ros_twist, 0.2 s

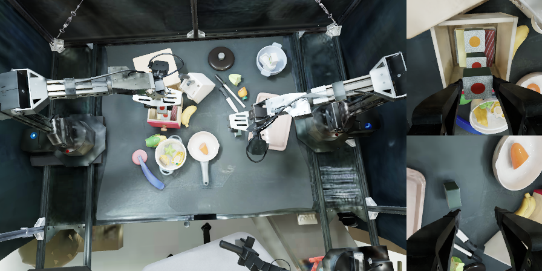R -10 -130 103, -2 34 -94, -2 94 35, 41. L 76 129 131, 7 -1 -100, -15 -99 -1, 36. Camera -235 -3 981, 23 -1 -97, -6 -100 -1

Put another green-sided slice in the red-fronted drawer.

right_twist: {linear: {x: 0.007, y: -0.045, z: -0.054}, angular: {x: -0.91, y: -0.07, z: 0.01}}
right_gripper: {position: 0.042}
left_twist: {linear: {x: 0.003, y: -0.002, z: -0.007}, angular: {x: 0.00, y: 0.00, z: 0.00}}
left_gripper: {position: 0.000}
